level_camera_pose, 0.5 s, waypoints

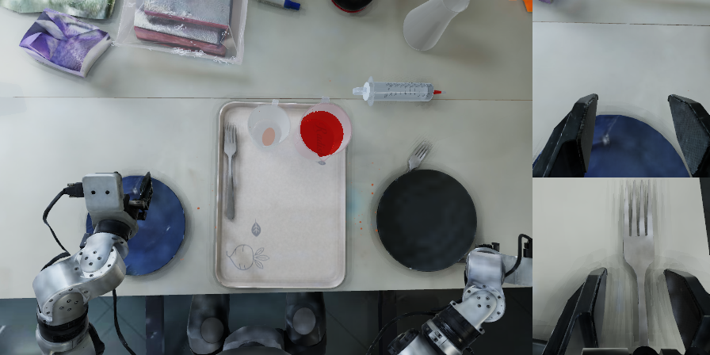R 492 709 -134, 58 81 -7, -9 -2 -100, 39. L -205 615 33, 1 65 76, 100 -1 -1, 49. Camera 722, 5 100 5, 100 -5 0
R623677216558581493491498400039 L449654258501565576600499499049

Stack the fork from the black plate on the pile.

R621677216558581493491498400020 L449654258501565576600499499050
